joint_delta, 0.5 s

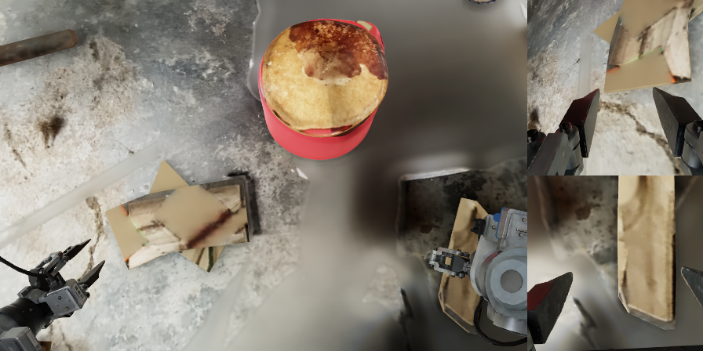R joints -30 29 -60 105 109 -9 47, 290 -265 91, 21 -1 -98, -13 -99 -2, 90. L joints 96 -31 5 -81 4 -24 -21, 240 343 84, 72 -37 -59, -68 -52 -52, 44. Camera 111 44 1199, 25 3 -97, 11 -99 0

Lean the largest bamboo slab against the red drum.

R458512528441478499467504 L442485537623841467338497
